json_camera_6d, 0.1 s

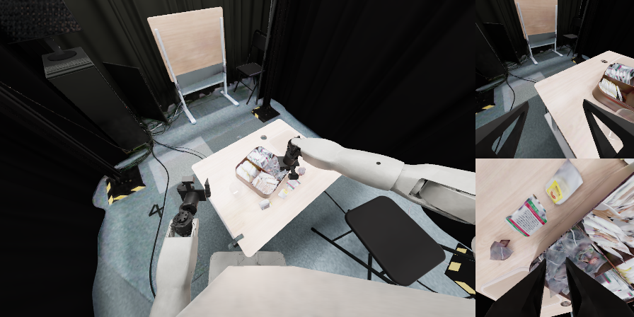R 263 64 803, 1 57 82, -100 6 -3, 33. L -188 106 659, -1 -56 83, 100 -3 -1, 89. Base. Camera 771, -1 -57 -82
{"right": {"position": [0.263, 0.064, 0.803], "rotation": [0.068, 0.820, -0.568, -0.998, 0.060, -0.034], "gripper": 0.033}, "left": {"position": [-0.188, 0.106, 0.659], "rotation": [-0.029, -0.825, -0.565, 0.999, -0.032, -0.006], "gripper": 0.089}, "base": [0.000, 0.000, 0.000]}

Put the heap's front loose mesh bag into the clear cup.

{"right": {"position": [0.261, 0.072, 0.808], "rotation": [0.074, 0.815, -0.575, -0.997, 0.062, -0.039], "gripper": 0.032}, "left": {"position": [-0.188, 0.106, 0.659], "rotation": [-0.029, -0.824, -0.566, 0.999, -0.032, -0.006], "gripper": 0.089}, "base": [0.000, 0.000, 0.000]}
